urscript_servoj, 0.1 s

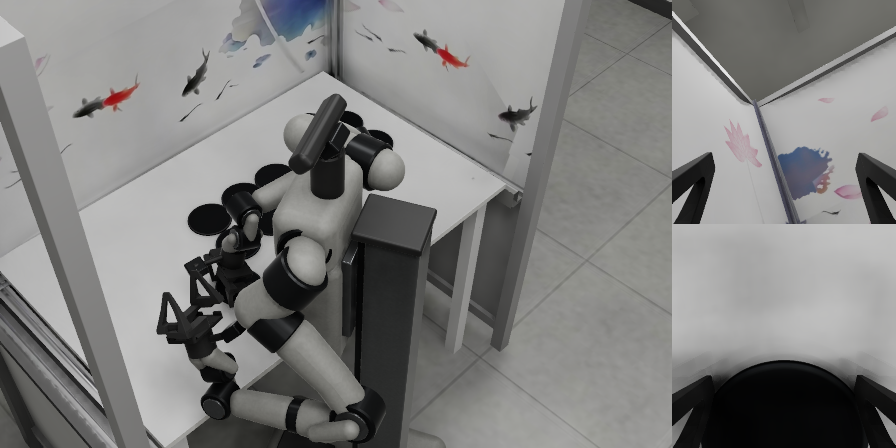R joints 2 54 -42 -135 24 68 1, 327 -104 14, 19 23 -96, 78 -63 0, 90. L joints 54 28 11 -139 0 -77 -6, 255 164 359, 37 -35 86, -9 -94 -34, 89. Torso joints 640. Base. Camera -342 1023 1573, 23 -65 -72, -94 -33 0
servoj([0.0353, 0.9496, -0.7262, -2.3613, 0.4236, 1.1823, 0.0169]) # right
rq_move(0) # right
servoj([0.9506, 0.4874, 0.2000, -2.4342, 0.0000, -1.3461, -0.1035]) # left
rq_move(2) # left
set_torso([0.640])
set_base([0.000, 0.000, 0.0000])

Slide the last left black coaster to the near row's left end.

servoj([0.0467, 1.0402, -0.7262, -2.3983, 0.4147, 1.1172, -0.0125]) # right
rq_move(3) # right
set_base([0.000, 0.000, -0.0005])
